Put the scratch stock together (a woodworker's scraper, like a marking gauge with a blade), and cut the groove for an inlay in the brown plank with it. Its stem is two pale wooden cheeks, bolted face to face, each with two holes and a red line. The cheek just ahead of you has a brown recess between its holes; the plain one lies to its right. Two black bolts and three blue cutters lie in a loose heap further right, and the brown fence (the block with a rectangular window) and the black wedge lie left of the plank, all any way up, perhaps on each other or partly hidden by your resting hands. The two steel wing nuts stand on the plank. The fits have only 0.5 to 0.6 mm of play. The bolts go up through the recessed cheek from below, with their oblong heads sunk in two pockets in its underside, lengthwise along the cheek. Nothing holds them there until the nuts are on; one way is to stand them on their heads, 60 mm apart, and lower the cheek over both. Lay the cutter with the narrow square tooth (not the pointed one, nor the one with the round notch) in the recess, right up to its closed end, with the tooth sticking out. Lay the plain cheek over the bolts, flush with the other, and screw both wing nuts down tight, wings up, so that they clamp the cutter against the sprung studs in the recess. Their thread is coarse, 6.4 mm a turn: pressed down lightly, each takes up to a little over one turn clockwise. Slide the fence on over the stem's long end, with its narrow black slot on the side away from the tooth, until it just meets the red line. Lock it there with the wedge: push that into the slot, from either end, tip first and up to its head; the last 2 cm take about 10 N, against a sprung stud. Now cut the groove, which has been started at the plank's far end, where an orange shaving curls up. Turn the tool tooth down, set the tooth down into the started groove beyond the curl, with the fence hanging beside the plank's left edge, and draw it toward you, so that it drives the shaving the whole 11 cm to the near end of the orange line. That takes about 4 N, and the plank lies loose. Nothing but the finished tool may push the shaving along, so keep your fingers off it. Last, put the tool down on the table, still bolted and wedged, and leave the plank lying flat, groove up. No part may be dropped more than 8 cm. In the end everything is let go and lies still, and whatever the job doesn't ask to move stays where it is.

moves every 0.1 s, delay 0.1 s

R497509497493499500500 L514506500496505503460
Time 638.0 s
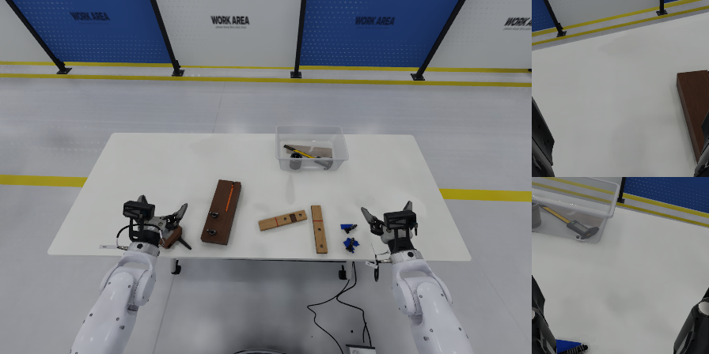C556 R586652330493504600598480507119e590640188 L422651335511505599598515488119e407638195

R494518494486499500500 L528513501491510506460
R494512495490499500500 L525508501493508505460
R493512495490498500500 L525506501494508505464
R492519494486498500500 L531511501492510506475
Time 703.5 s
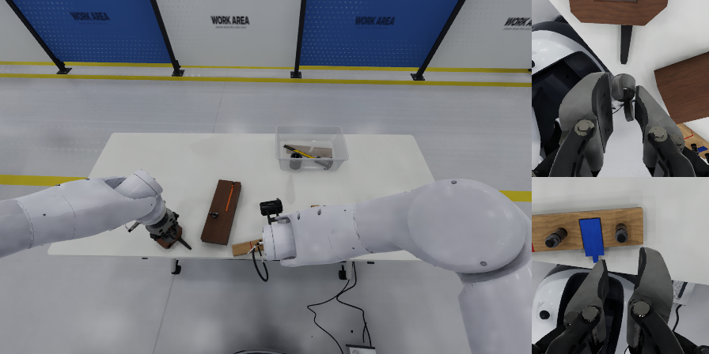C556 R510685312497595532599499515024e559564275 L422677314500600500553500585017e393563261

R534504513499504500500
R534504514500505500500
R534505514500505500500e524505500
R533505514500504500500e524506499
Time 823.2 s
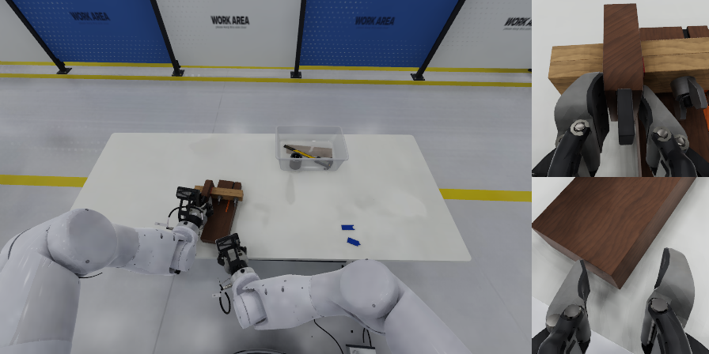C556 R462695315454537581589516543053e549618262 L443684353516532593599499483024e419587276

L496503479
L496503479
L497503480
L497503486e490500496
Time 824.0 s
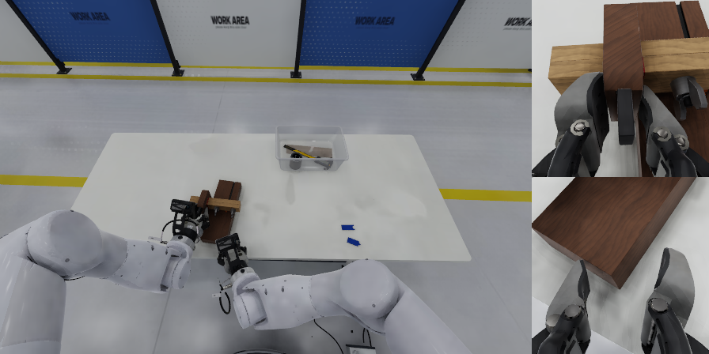C556 R462695315454537581589516543054e549618262 L441684342516532593599499483024e414586274

L498503489
L498503491
L498502491
L498502490
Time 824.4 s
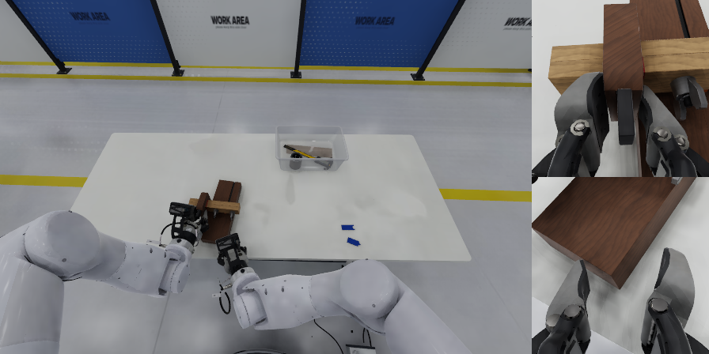C556 R462695315454538581589516543054e549618262 L441684340516532593599499483024e413586274

L498503491
L499503494
R501500502 L499503495
R501500502 L499503495
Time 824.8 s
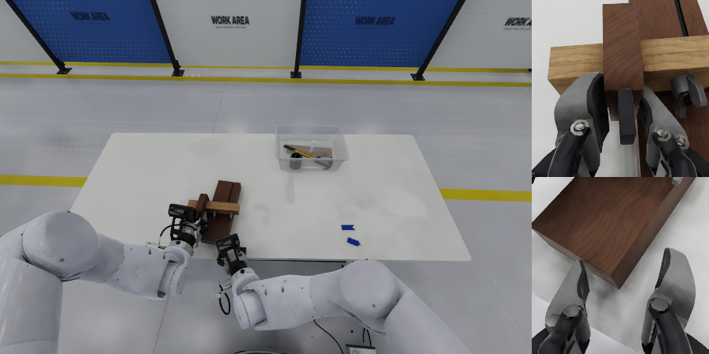C556 R462695314454538580589516543055e549617262 L440684339516532593599499483024e413586274

R501500502 L499503495
R501500502 L499503495
R501500502 L499503496
R501500502 L499503496
R501500502 L499503496
R508495493 L500501500
R514491484 L500499505
R523491485 L500495506
R528491489 L500492506
R532491495 L500490505
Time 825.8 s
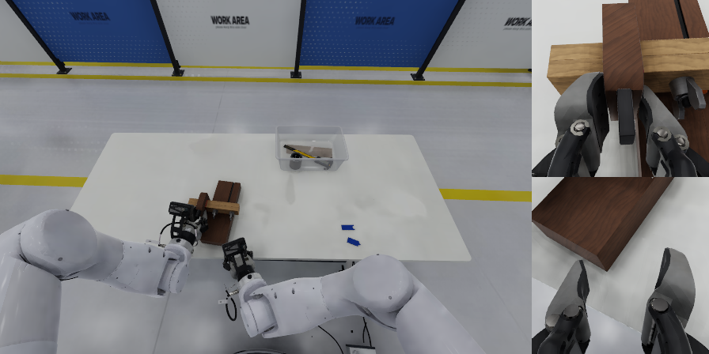C556 R470692311455537581589515542054e556616264 L441683340516534593599499483024e413585274

R531492494 L500487504
R532492494 L499484502
R534492496 L499482502
R519495496 L499489501
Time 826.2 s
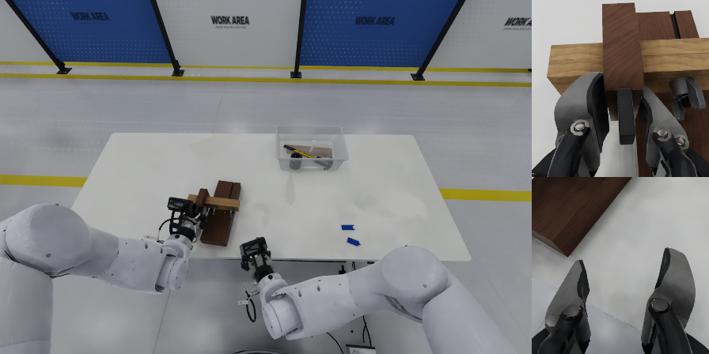C556 R484688310455537581589515542054e569612267 L441678341517534593598499483024e412580274

R519496496e521494499 L508490498496499501490e495486498
R526493495 L517489493491498502490e497478499
R536493497 L525482494490497502490
R519495496 L517486498495498501490
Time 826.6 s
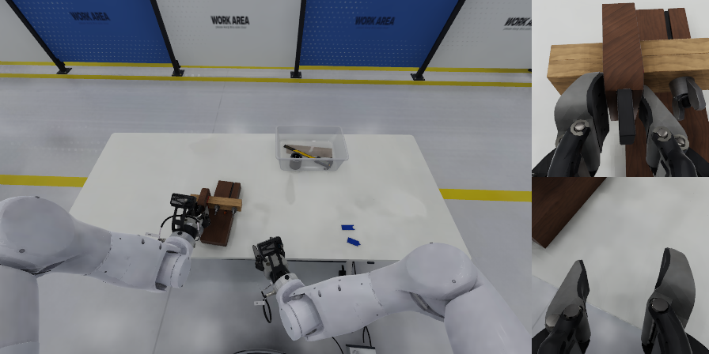C556 R495686309455537581589515542054e579608267 L444675339513542590599501486024e411574274

R520496496 L520490497495499501490
R527493496 L522495492490498503490
R536493498 L532491492489498502490
R520495497 L522490497495499501490e504490500
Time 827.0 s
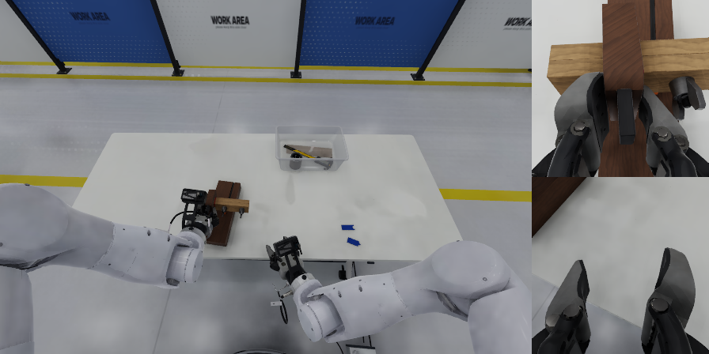C556 R508683309455537581589515542054e589603265 L453672336507555583599503490024e415567275

R520496496e521493493 L520494496494500501490e504493500
R527493496e527489490 L521499492489497502490
R536494497 L530495492489497503490
R520496496 L522494497495500501490
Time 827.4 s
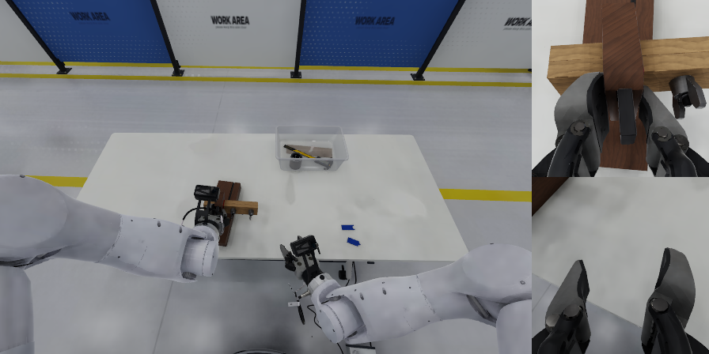C556 R517681308455537581589515543054e597599263 L460672333502565576600505493024e418564276

R520497496 L520496497494500501490
R527494496 L521499493490497503490
R536493497 L531496494490498503490
R521496497e519491488 L521496498494500501490
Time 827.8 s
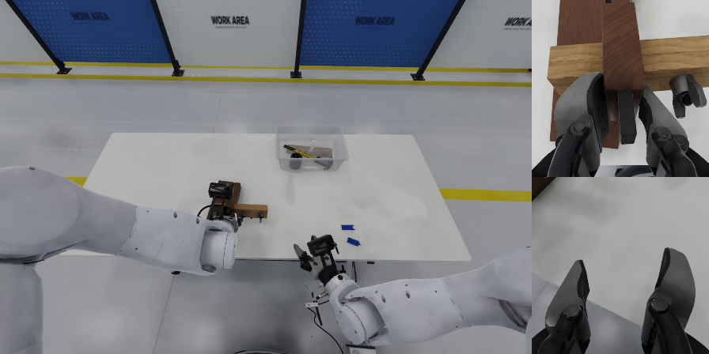C556 R528678308455537581589516543054e605593259 L468672330498574567600507495024e425561277

R521496497e519492486 L519499497494499502490
R527494496 L521502494491497503490e532491502
R535494497 L531502493489498503490e540490501
R521497497 L519498499495500502490
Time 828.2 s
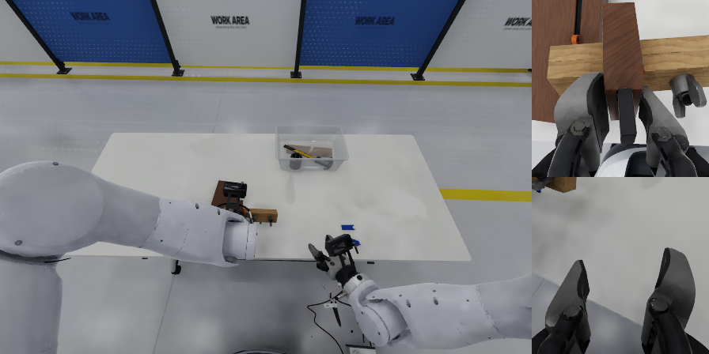C556 R539675307455537581589516543054e613588254 L477673327493582557599510498024e434559278

R507500498 L518504499495499502490
R498501497 L519512494491497503490e533503500
R498501497 L524513493491498502490e537503499
R498501497 L515507498495500502490
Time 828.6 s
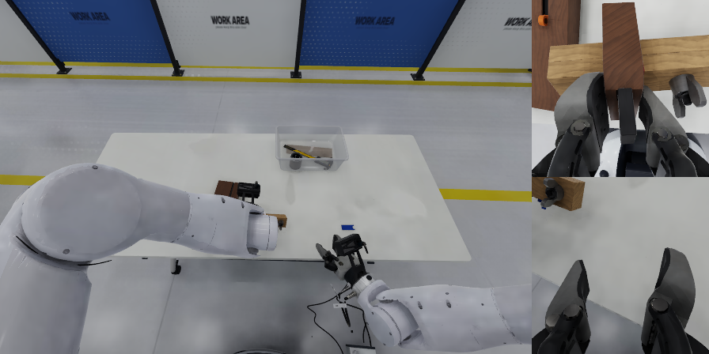C556 R542675307455537581589515543054e615586252 L486677324489589545599513499024e446559278

R499501498 L505509501
L500513500
L499513499e512506499
L500510500e513503498
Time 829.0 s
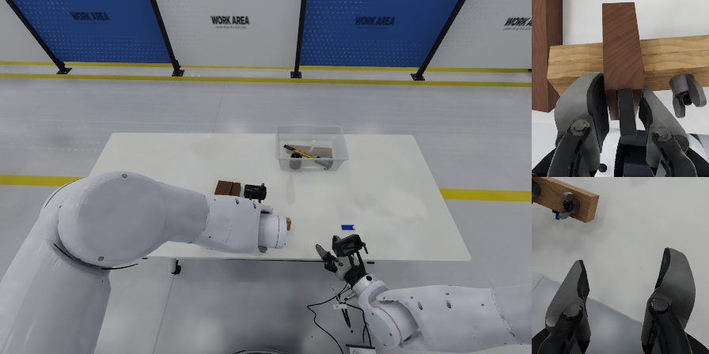C556 R542675307455537581589516543054e615586252 L488681324488589543599513499024e451561277

L499506501
L499506502
L499508500
L499507500
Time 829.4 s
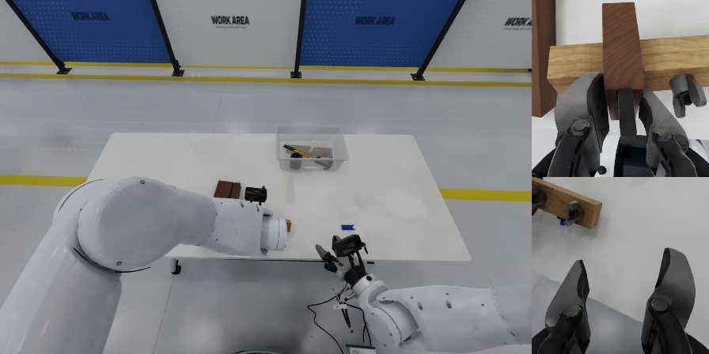C556 R542675307455537581589516543054e615586252 L488683324488589544599514499024e454562277

L499505500
L499505501
L499503501
hold
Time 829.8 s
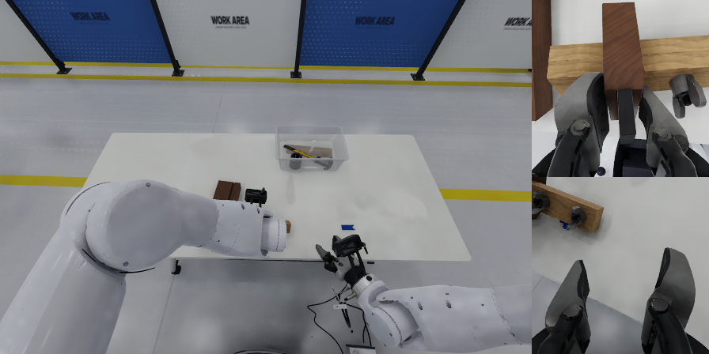C556 R542675307454537581589516543054e615586252 L488685324488589544599514499024e454564277

hold
hold
L499500500500500501523
L499500500500500501523
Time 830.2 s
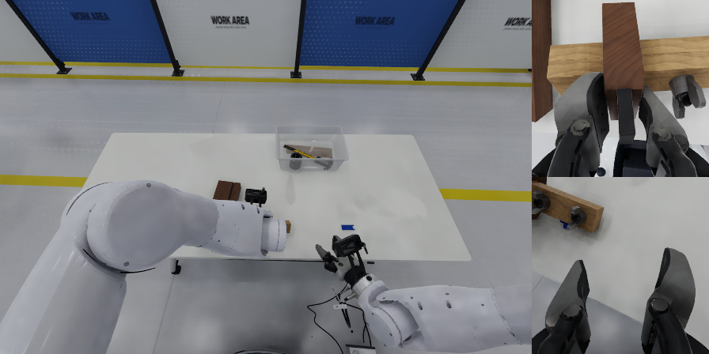C556 R542675307454537581589516543054e615586252 L488685324488589544599514499026e454564277

L499501500499500500520
L499501499499499500505
hold
hold
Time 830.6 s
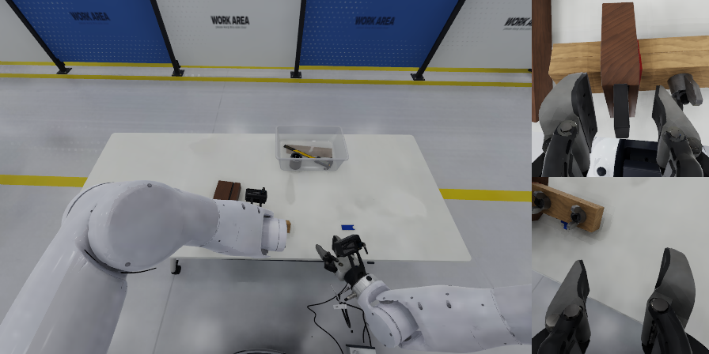C556 R542675307454537581589516543054e615586252 L488686324487589544599514499045e455564277

hold
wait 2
L502489494
L503477488
L503470488
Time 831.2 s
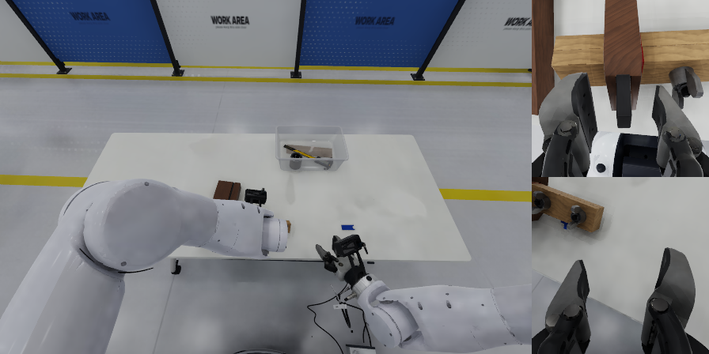C556 R542675307454537581589516543054e615586252 L488683322487589543599514500045e454562277

L499470488
L484478492
L470486497e485477495
L465491499e485480495
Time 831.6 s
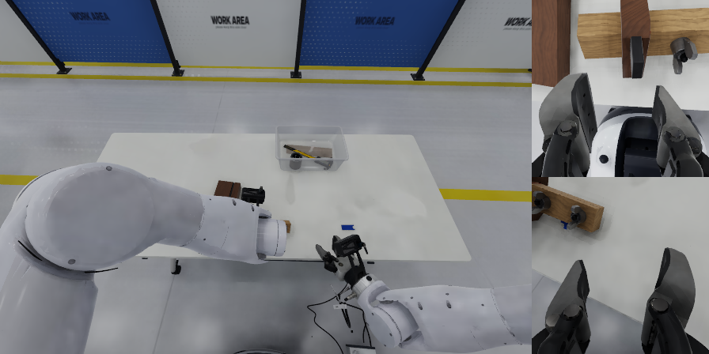C556 R542675307454537581589516543054e615586252 L483674318488590543599514500045e449552275

L463492500
L463494500
L461495500
L462495499
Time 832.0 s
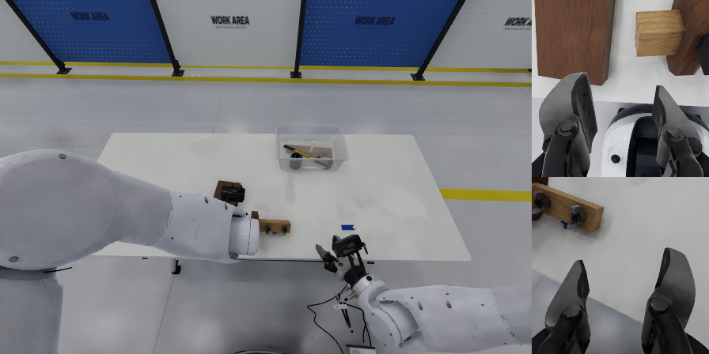C556 R542675307454537581589516543054e615586252 L469671318488589543599514500045e441546273

L461495499
L462495499
L461495499e469493493
L462494498e468494492
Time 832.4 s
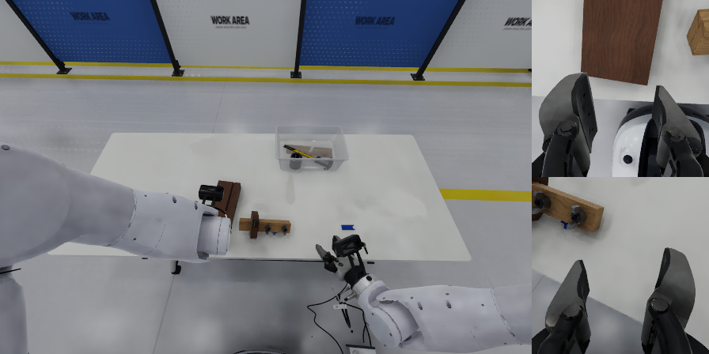C556 R542675307454537581589516543054e615586252 L456670318487589543599514499045e433543272

L462495497
L462495498
L461495499
L462495499
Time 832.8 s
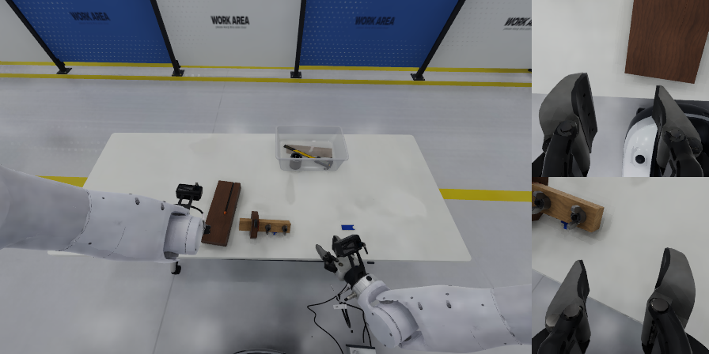C556 R542675307454537581589516543054e615586252 L439668317487589543599514499045e422540268

L462495499e475495488
L462495498e474496487
L465496498
L478497499
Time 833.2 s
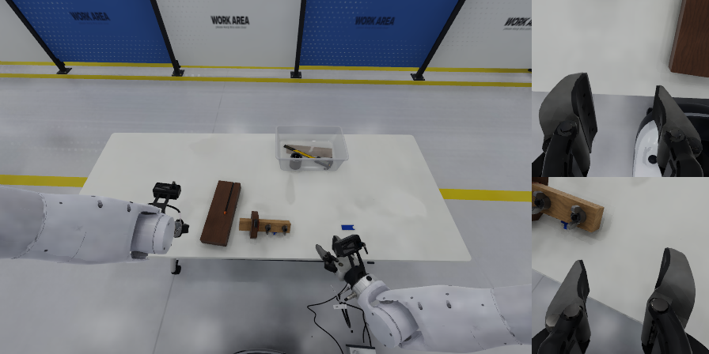C556 R542675307454537581589516543054e615586252 L425666317487589543599514499045e414538264

L481497500
L482497500
L481497500
L485497500
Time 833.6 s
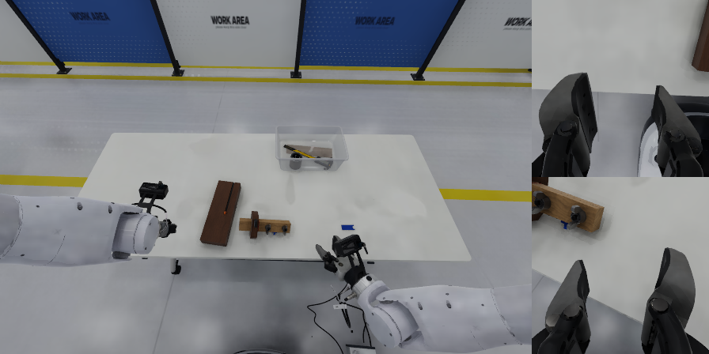C556 R542675307454537581589516543054e615586252 L419666317487589543599514500045e411537262

L488497501
L491498501
L492498500e492500496
L492498500e492500495
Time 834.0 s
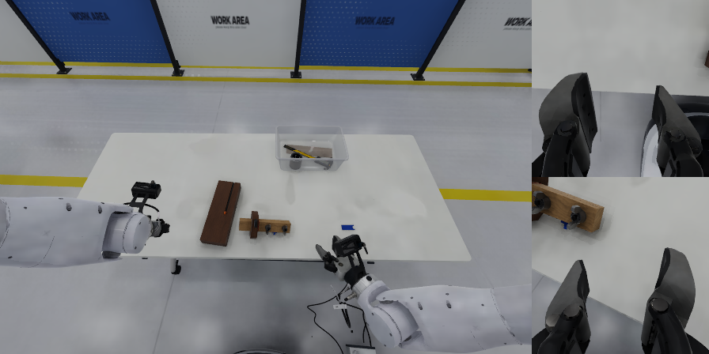C556 R542675307454537581589516543054e615586252 L414665317487589543599514500045e409536260

L491498500
L492498501
L495499501
hold
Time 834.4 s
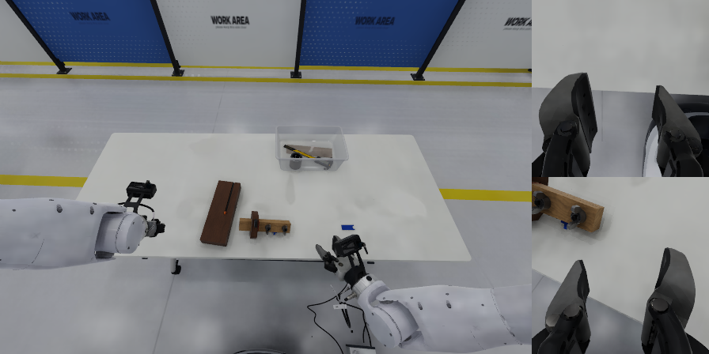C556 R542675307454537581589516543054e615586252 L411665317487589543599514500045e407536259

hold
hold
hold
hold
